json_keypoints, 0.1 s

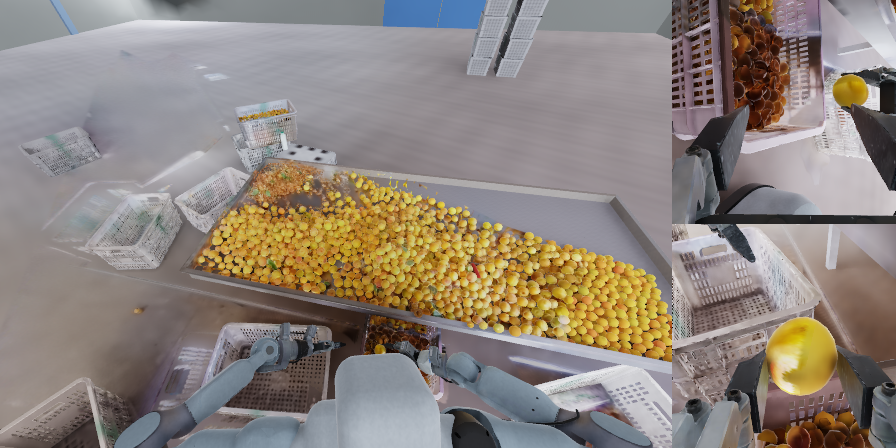R 303 -100 412, 40 81 -43, 90 -44 0, 42. L 325 60 432, 19 -85 -49, -19 -52 83, 66. Camera -50 67 1504, 70 -2 -72, -6 -100 -2
{"right": {"points": [255.4, -197.2, 463.9, 275.1, -86.2, 412.4, 330.8, -113.4, 412.3]}, "left": {"points": [302.9, 162.1, 490.5, 317.0, 37.5, 467.5, 333.7, 82.3, 395.9]}}

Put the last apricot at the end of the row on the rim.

{"right": {"points": [231.5, -267.0, 485.3, 269.6, -161.7, 434.0, 315.5, -193.1, 433.8]}, "left": {"points": [299.3, 178.6, 496.5, 313.2, 54.1, 472.5, 329.7, 99.9, 400.9]}}
